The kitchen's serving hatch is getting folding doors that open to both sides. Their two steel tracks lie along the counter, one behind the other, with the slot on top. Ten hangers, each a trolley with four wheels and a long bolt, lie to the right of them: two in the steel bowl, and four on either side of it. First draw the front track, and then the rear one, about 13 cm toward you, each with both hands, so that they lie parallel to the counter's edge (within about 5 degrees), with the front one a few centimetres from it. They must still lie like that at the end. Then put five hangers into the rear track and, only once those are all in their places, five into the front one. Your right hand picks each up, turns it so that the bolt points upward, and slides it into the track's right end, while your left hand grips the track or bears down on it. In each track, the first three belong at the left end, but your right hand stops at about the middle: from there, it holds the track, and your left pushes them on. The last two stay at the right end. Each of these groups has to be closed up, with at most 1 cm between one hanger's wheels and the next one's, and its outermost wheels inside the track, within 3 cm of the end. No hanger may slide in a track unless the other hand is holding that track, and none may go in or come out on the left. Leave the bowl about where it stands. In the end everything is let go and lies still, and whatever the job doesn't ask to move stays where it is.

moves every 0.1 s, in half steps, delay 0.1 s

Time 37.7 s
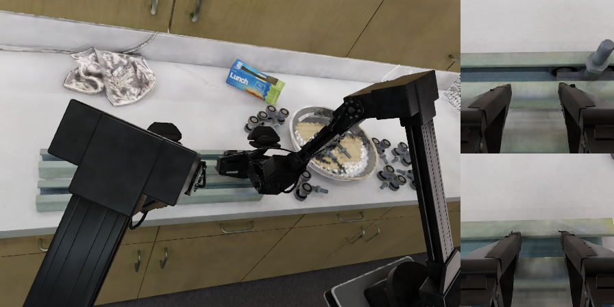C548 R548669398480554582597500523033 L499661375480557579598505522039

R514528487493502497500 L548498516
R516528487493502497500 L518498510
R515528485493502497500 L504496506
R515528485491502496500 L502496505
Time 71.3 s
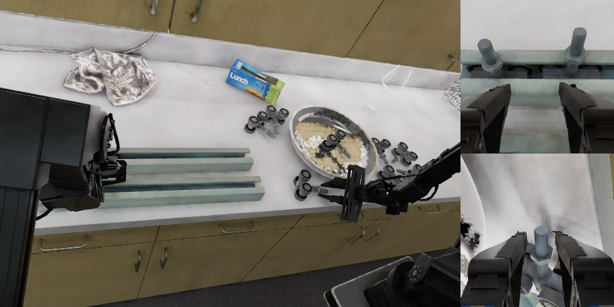C548 R618676387465580549492550414023 L464660367479557579597503524040

hold
R500500500500500500476
R499500502500500500476
R502498501500500500489
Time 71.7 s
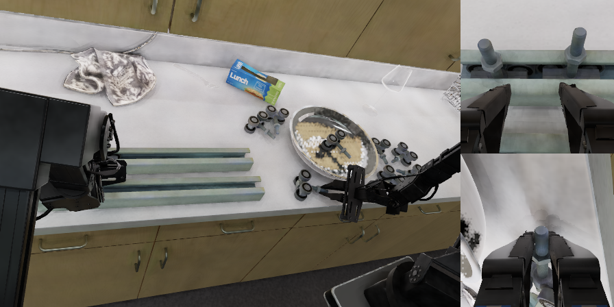C548 R618676387465580549492550414011 L464660367479557579597503524040

R500500500500500500489
R498500499500500500489
R498498499
R498496499
R492484499 L492502499
R484474496 L484502497
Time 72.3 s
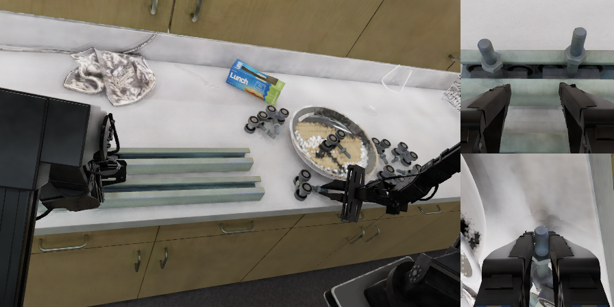C548 R618676387465580549492550414011 L464660367479557579597503523040

R480448496500498500490 L465502496
R479428498503496499490 L443502491
R471410501517476490490 L438506493
R460404498529458484490 L445506496
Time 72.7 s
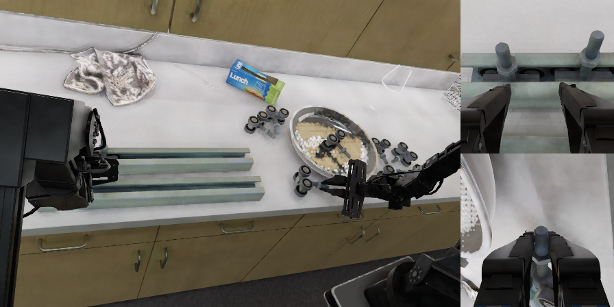C548 R615668386465580549496551414011 L459660367479557580597503523040

R440408498543434475490 L463510510
R429412498554420469490 L475512528
R423424507562414467490 L485518535
R425432514564414466490 L487524536
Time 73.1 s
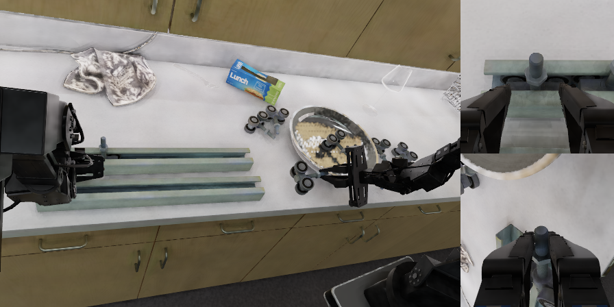C548 R605654385456573552538568437011 L453661368479557580597503523040

R429442524569416466490 L488532523
R433450530571418465490 L491538511
R437460545577422467490 L492540503
R443466558579424466490 L491542501
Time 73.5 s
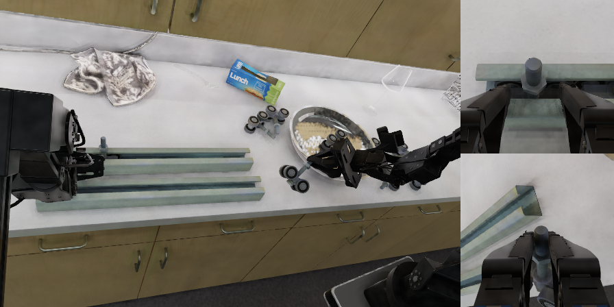C548 R592647388443562553573568499011 L453666371480557579597503523040

R446480566581428467490 L494542498
R449494570583430468490 L495550491
R454510572580436471490 L497550486494496498500
R461520572578442474490 L500550480490496498500
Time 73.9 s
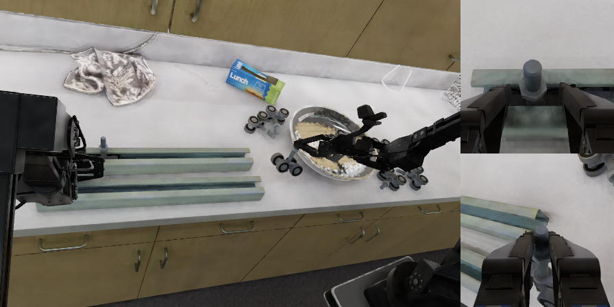C548 R583645398430550552570534562011 L452668374479553582597503523040

R470530557560460482490 L499548476488498497500
R474536541541474489490 L501544477489498495500
R482540523520488498490 L499544476488498497500
R486540513510498502490 L499544478489498495500
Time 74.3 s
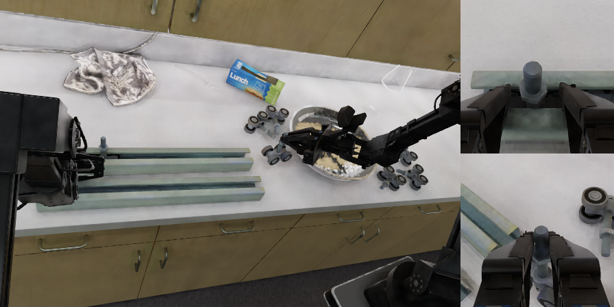C548 R578652406423542548554501584011 L452668374478552582597504523040

R491530507 L499544476489498495500
R492518508 L499544478489498495500
R498504510 L499544478491498496500
R501496509 L501544477489498495500
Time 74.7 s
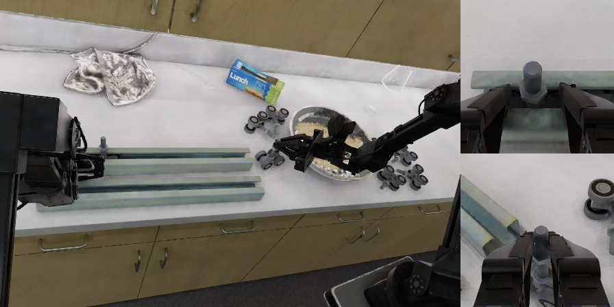C548 R576658406423541549553499585011 L452668374478552582597503523040

R501492509 L499546476488498497500
R501490509 L499544478489498495500
R501490509 L499544476488498497500
R501492509 L501544477489498495500
R500492506 L499546476488498497500
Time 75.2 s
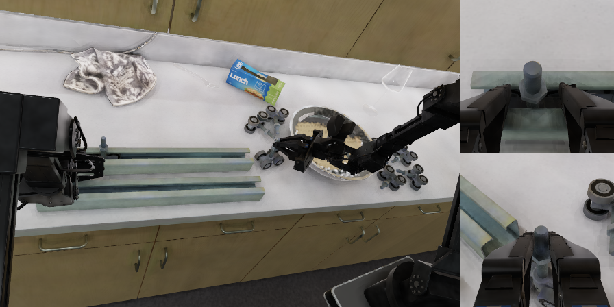C548 R576658407423540549553499585011 L452668374478552583597504523040

R502496505 L499544478489498495500
R501498503 L499544476488498497500
L501546477489498495500
L499544478489498495500
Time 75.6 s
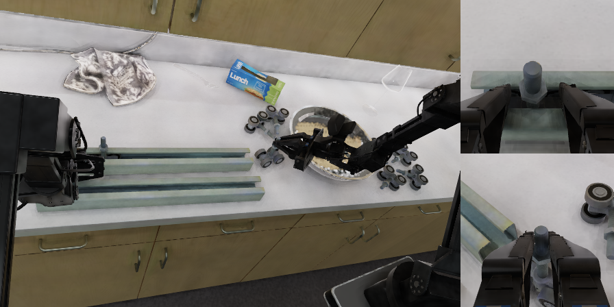C548 R576658407423540549553498585011 L452668374478552583597504523040

L499544478489498495500
L499544476489498495500
L499544478488498497500
L499544476488498497500
L501544477489498495500
L499544476488498497500
L499544476488498497500
L501544477488498497500
L499546476489498495500
L501544477489498495500
L499544476489498495500
L499544476489498495500
L501544477489498495500
L499544476488498497500
R490500498 L499544476488498497500
R480498496 L499544476489498495500
R471500492 L499544476489498495500
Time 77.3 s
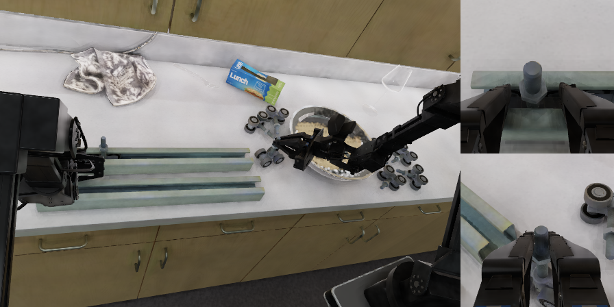C548 R576657408423539550554499584011 L452668374478552583597504524040

R461502486498500499490 L499544476488498497500
R459502485 L499546476488498497500
R461502486 L501544477489498495500
R473500493 L499544478489498495500
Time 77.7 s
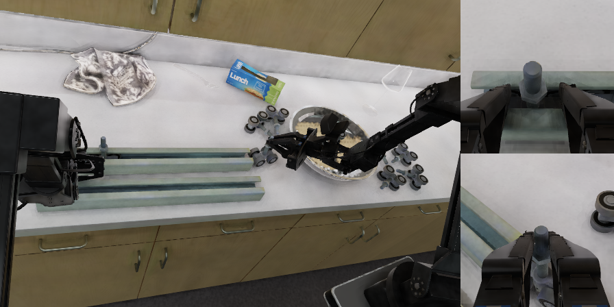C548 R570658407423539550554499584011 L452668374478552583597504524040

R482498501499502497490 L499544476488498497500
R489498511 L499544478488498497500
R489498515 L499544478489498495500
R483496508503508499490 L501544477489498495500
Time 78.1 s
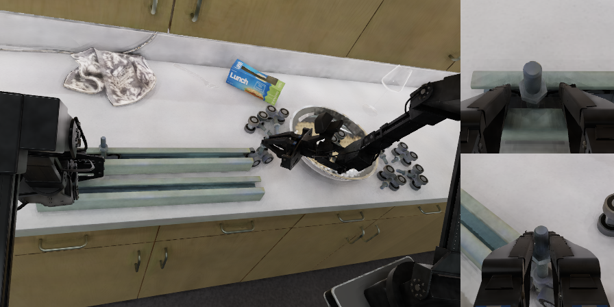C548 R568658407424540551555500583011 L452668374478552583597504524040

R478498501503516499490 L499546476488498497500
R471500492501524498490 L499546476488498497500
R467500486500528500490 L499544476488498497500
R464496487500526500490 L501544477488500497500
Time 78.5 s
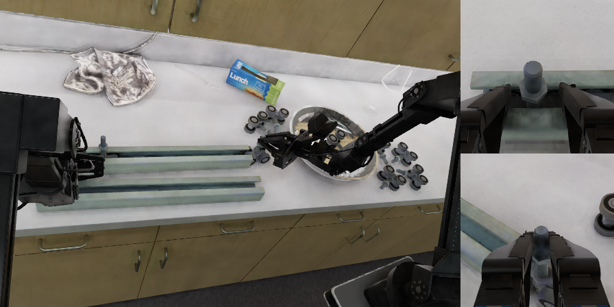C548 R565659408430540560565500576011 L452668375478552583597503524040

R462494486500522500490 L502546475488500497500
R459494485501514498490 L500546474488500497500
R461496484501508498490 L500546474488500497500
R468496484501494498490 L502544475488500497500
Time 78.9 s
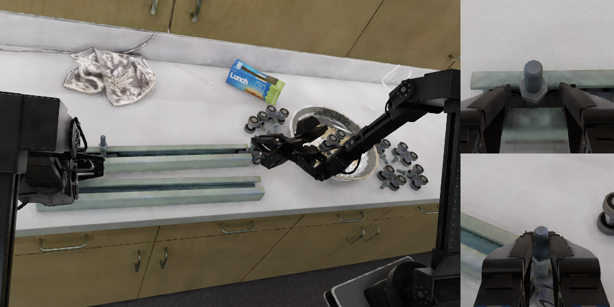C548 R560659407439539569575500567011 L452668375478552583597503524040

R474494485501480498490 L502544475488500497500
R479498478499482497490 L502544475488500497500
R480496476500490500490 L500544474488500497500
R476496470500502500490 L500544474488498497500
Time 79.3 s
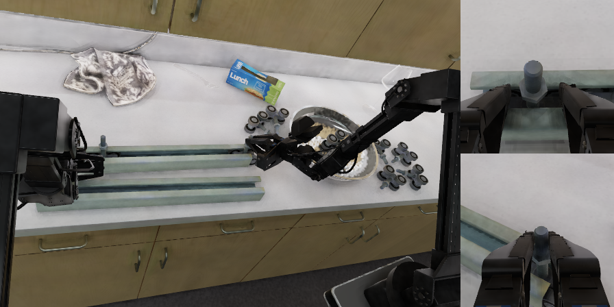C548 R556659405435539565571499571011 L452668375478552583597503524040

R467496460501508498490 L501544477488498497500
R469498465 L502546475488500497500
R476496475 L502544475488500497500
R490496483 L502544475488498497500
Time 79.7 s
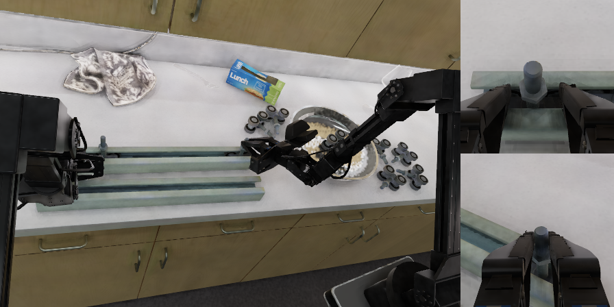C548 R553659402438539568574499568011 L452668375478552583597503524040

R497498488 L502544475488498497500
R497498488 L502544475488498497500
R497496492 L502544475489498495500
R496496494 L502544475489498495500
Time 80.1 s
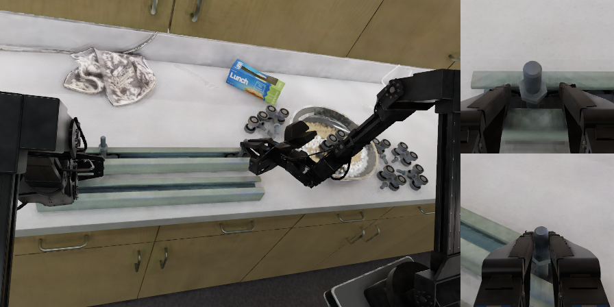C548 R553659401438539568574499568011 L452668375478552583597504524040

R497498497 L500544474489498495500
R496498498 L501544477489498495500
L501544477489498495500
L502544475489498495500
L500544474489498495500
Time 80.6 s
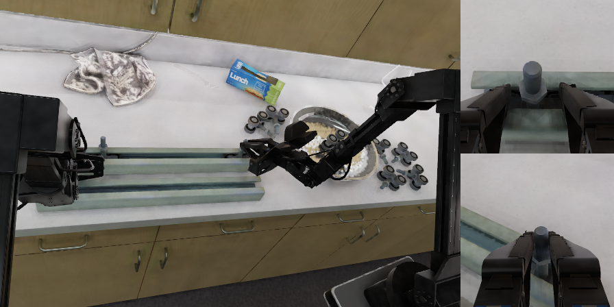C548 R552658400438539568573499568011 L452668375478552583597504524040

L501546472486498496500
R492500499499500502490 L502544475489498495500
R486500498 L502544475489498495500
R464502493498502504490 L502546475488500497500
R447500493 L502544475489498495500
R429502488 L502546475487498495500
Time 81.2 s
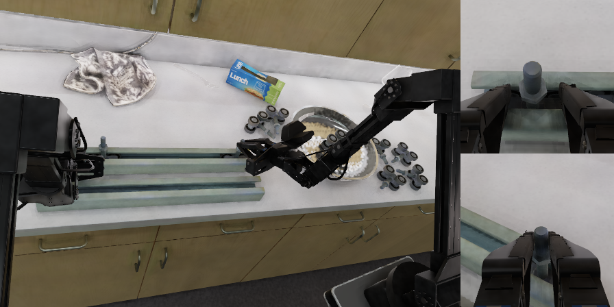C548 R549658399438539568573500568011 L452668375478552583597504524040

R424504490 L502544475489498495500
R418502489 L503546473486498496500
R420504490 L502544475487498495500
R418504489 L500546474487498495500
